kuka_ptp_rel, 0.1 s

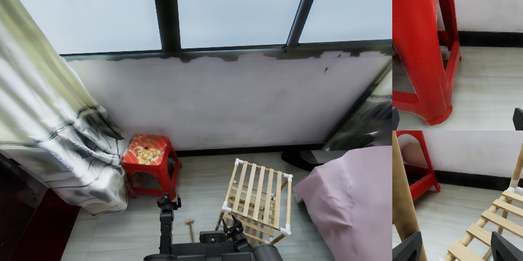R joints 32 5 6 -122 -2 8 9, 281 -137 374, 95 27 -16, 27 -96 -1, 61. L joints -3 -4 1 112 6 1 -42, 438 218 384, 92 -3 -39, -1 -100 4, 99. Camera -62 58 1528, 69 -2 -73, -5 -100 -1

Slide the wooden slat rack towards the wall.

R: PTP_REL {A1 0.95, A2 -0.06, A3 0.55, A4 -0.06, A5 0.91, A6 -0.07, A7 -1.08}
R: GRIP(61.8)
